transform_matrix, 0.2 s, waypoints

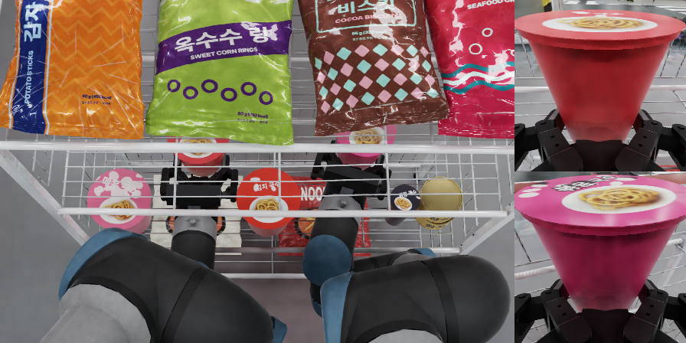R 667 -110 -501, 84 -29 -46, -32 -95 0, 74. L 658 181 -503, 92 -4 -39, -4 -100 1, 74. Camera 206 85 770, 32 -1 -95, -2 -100 0
right matrix: 0.433 -0.324 0.841 0.667 -0.145 -0.946 -0.290 -0.110 0.890 0.004 -0.457 -0.501; gripper: 0.074
left matrix: 0.388 -0.038 0.921 0.658 -0.010 -0.999 -0.037 0.181 0.922 0.005 -0.388 -0.503; gripper: 0.074

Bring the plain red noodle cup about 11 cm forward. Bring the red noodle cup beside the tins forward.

right matrix: 0.432 -0.332 0.839 0.668 -0.144 -0.943 -0.299 -0.110 0.890 0.008 -0.455 -0.500; gripper: 0.064
left matrix: 0.390 -0.033 0.920 0.659 -0.008 -0.999 -0.032 0.182 0.921 0.006 -0.390 -0.502; gripper: 0.064
